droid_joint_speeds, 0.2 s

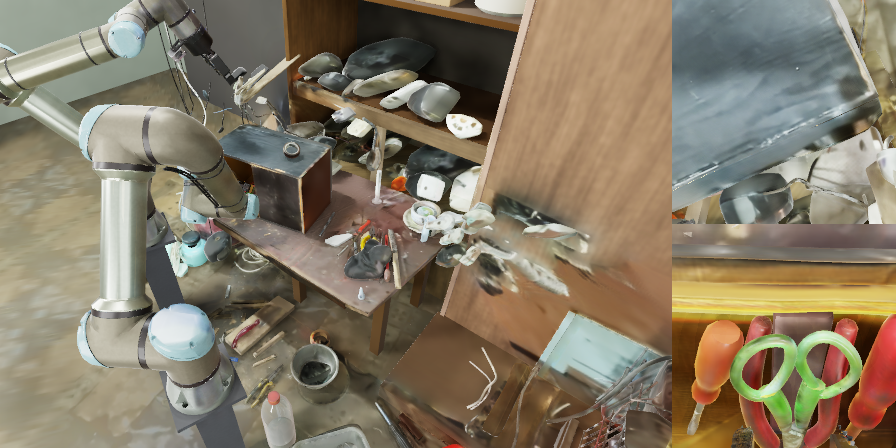R joints 145 -53 112 -193 -106 16, 361 305 68, 60 39 -70, -54 84 0, 35. L joints 73 -126 112 -104 -82 -16, 377 370 437, 49 1 -87, -3 100 -1, 88. Camera 3 -892 947, 40 64 -65, 86 -52 1

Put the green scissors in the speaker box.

[0.14, -0.49, 0.42, 0.11, -0.10, 0.11, 0.61, 0.00, 0.00, 0.00, 0.00, 0.00, 0.00, 0.00]
